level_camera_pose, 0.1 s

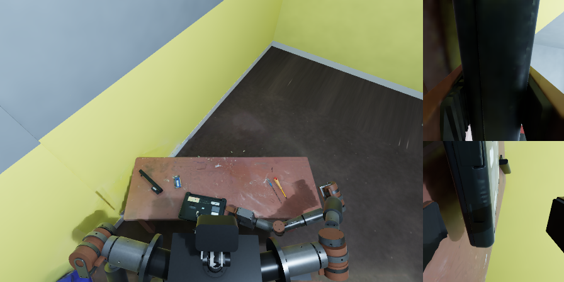R 114 1295 402, -87 26 42, -24 -96 12, 72. L -25 1337 356, 26 10 96, -13 -98 13, 28. Camera 1384, 1 82 57, 100 -1 0
R529824350413526542476404512072 L494834339526510596487402513028

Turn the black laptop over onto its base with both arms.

R526824352413526542476404512072 L493831339526511596481403516000
